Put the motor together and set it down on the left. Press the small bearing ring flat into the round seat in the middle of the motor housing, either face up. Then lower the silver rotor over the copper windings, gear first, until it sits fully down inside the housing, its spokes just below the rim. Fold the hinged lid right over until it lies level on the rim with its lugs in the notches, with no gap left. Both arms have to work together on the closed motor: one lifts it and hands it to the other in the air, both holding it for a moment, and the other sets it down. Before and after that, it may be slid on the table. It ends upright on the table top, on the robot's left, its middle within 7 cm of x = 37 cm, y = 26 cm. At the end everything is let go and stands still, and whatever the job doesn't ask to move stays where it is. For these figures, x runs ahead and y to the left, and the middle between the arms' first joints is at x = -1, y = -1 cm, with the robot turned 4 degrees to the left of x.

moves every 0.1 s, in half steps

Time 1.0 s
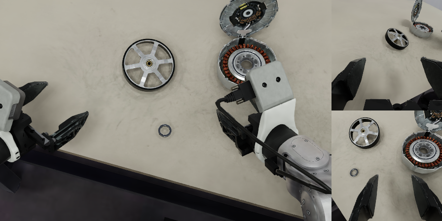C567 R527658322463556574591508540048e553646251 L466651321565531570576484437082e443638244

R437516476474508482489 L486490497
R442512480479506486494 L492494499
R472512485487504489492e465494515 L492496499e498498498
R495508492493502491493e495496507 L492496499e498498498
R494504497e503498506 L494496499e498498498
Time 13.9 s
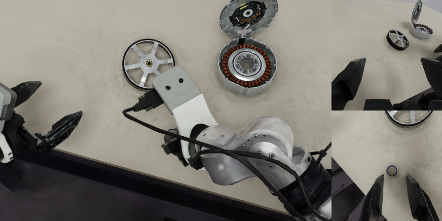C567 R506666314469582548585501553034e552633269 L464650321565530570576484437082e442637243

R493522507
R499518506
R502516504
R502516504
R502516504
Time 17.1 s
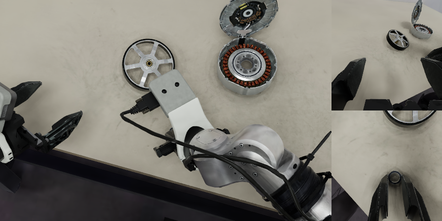C567 R505671316471581551586499551019e551634269 L464650321565530570576484437082e442637243

R497504492496498502493
R495504492496498502493
R495496492
R495486492
R495478492
R496470496
R494472503
R489474507505498506490
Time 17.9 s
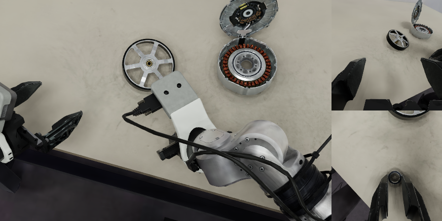C567 R507670314472584546585499552019e552634269 L464650321565530570576484437082e442637243

R489480509505498506490
R489480509505498506490
R491482507505500506490
R493484507504500504490
R492486505504500504490
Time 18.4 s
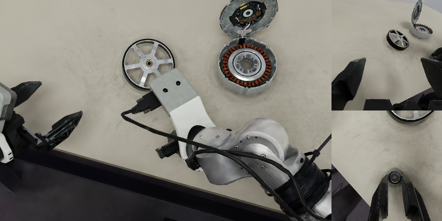C567 R506669314471584547585500552019e552633269 L464650321565530570576484437082e442637243

R494490505
R494494503
R496496502
hold
hold
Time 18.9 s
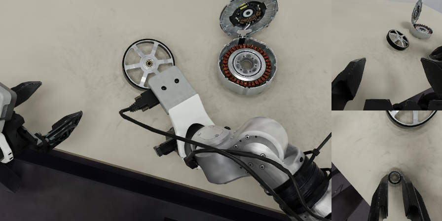C567 R505667315470582548585500553019e551633270 L464650321565530570576484437082e442637243

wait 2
R522480520500510500490
R544460542500518500490
R557460553498522500490
R566472554498524500490
R552484541496518500490
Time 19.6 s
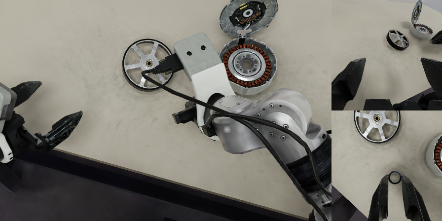C567 R514660324476582552591500541019e553628273 L464650321565530570576484437082e442637243

R552486543498518500490
R559486548498520498490
R557488545500518498490
R557492547500518498490
R557496547500518498490
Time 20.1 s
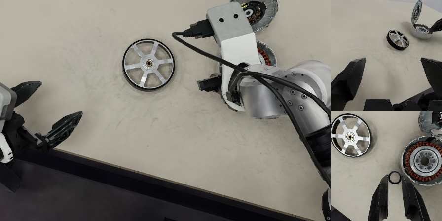C567 R523656333481582554595502530019e555621276 L464650321565530570576484437082e442637243

R557498545500518498490
R543502530500514498490
R537508525500512496490
R532512523500510496490
R530514521500510496490
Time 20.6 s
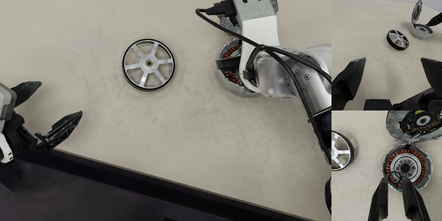C567 R530658340486583555598502521019e554617278 L464650321565530570576484437082e442637243

R526512518500508496490
R521510514502506496490
R521508514502506496490
R519506514502506498490
R521508512500506496490
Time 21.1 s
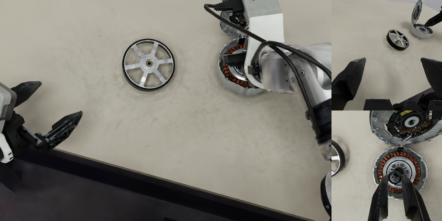C567 R533660342488583555598502517019e553616279 L464650321565530570576484437082e442637243

R519506512502506496490
R515502509
R511498505
R508498503
R508498503
R508496503
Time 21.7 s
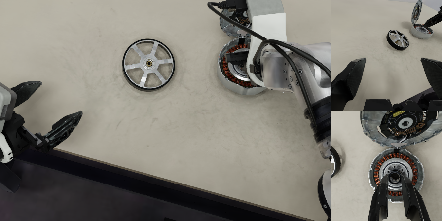C567 R534661343490583556599502515019e552615279 L464650321565530570576484437082e442637243

R508498501
R506498501
R504498502
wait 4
R502506500
R502512502
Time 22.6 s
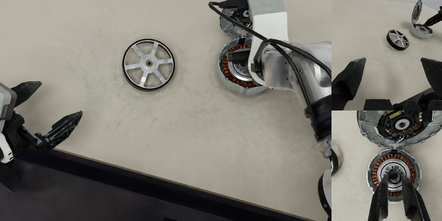C567 R535661344491582556599500515019e552615279 L464650321565530570576484437082e442637243

R502516502
R502516502
R496514500
R498516498
R496512498
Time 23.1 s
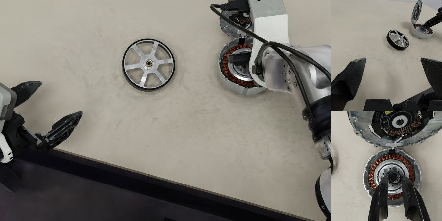C567 R536663344492582556599500515019e552616279 L464650321565530570576484437082e442637243

R496510498
R496506498
R496506496
R496504498
R496502498
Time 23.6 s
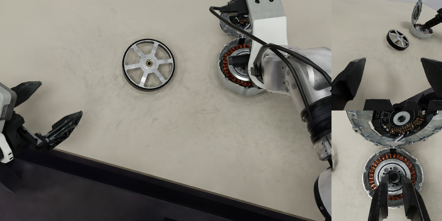C567 R536664344491582556599500515019e552616279 L464650321565530570576484437082e442637243

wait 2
R496502498
R492502497
R494500499
R496500498
hold
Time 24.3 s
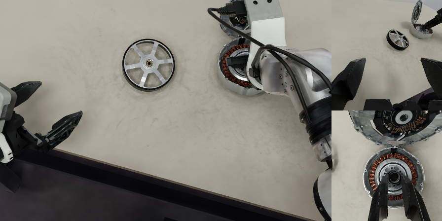C567 R535664344492582556599500515019e552616279 L464650321565530570576484437082e442637243

hold
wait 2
R496500498
R496500498
R496500498
hold
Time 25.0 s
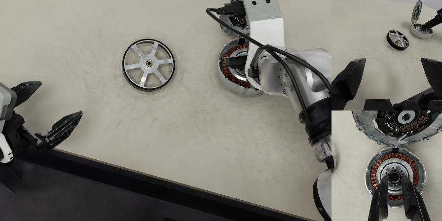C567 R535664344491582556599500515019e552617279 L464650321565530570576484437082e442637243

hold
hold
hold
hold
R500500500500500500514
R500500500500500500508
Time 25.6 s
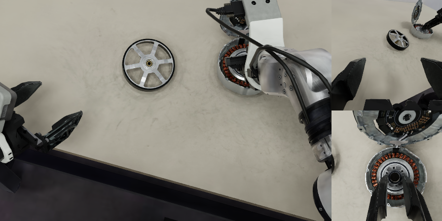C567 R535664344491582556599500515025e552617279 L464650321565530570576484437082e442637243

hold
hold
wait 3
R504496500
R508492499
R506492499500500500486
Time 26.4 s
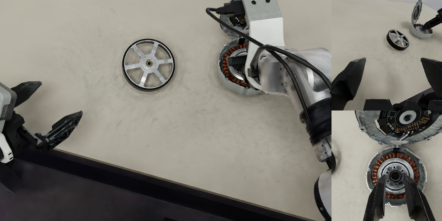C567 R535663343491582556599500516024e552617279 L464650321565530570576484437082e442637243

R506494501500500500486
R504498502500500500493
R506498501
R508496501
R506496501
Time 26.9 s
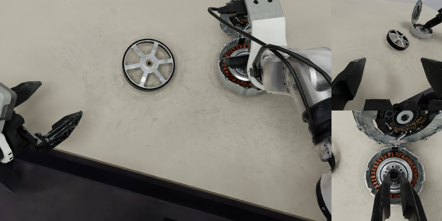C567 R535663343491583556599501516014e552616279 L464650321565530570576484437082e442637243

R504502502
R502508500
R502512500
R502516500
R500512500
